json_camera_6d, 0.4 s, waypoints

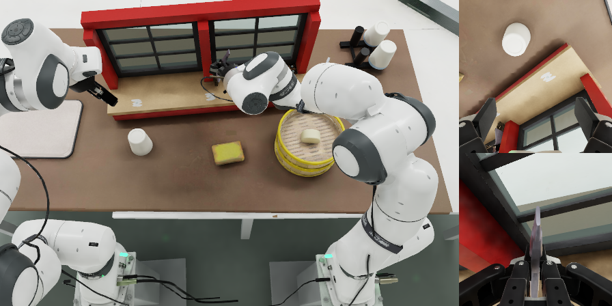R -23 -310 1225, -27 -54 80, 94 4 34, 11. L -364 -165 1027, 16 22 96, -81 -53 26, 88. Camera 1135, -1 -42 -91
{"right": {"position": [-0.023, -0.310, 1.225], "rotation": [0.215, -0.843, -0.493, 0.940, 0.041, 0.340], "gripper": 0.011}, "left": {"position": [-0.364, -0.165, 1.027], "rotation": [-0.571, 0.815, -0.095, -0.805, -0.534, 0.257], "gripper": 0.088}}

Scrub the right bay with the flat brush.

{"right": {"position": [0.050, -0.297, 1.237], "rotation": [0.199, -0.867, -0.458, 0.946, 0.047, 0.322], "gripper": 0.000}, "left": {"position": [-0.364, -0.165, 1.027], "rotation": [-0.572, 0.815, -0.095, -0.805, -0.536, 0.257], "gripper": 0.088}}
